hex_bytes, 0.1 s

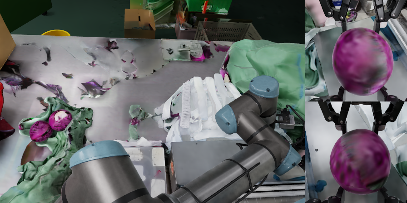R 565 681 331, -50 85 17, 32 0 95, 53. L 464 678 364, 38 92 -13, -31 0 -95, 52. Camera 902, 6 77 63, 100 -8 0

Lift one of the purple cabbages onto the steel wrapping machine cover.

7F87FF80980080080067B7FE7FD807800800800686
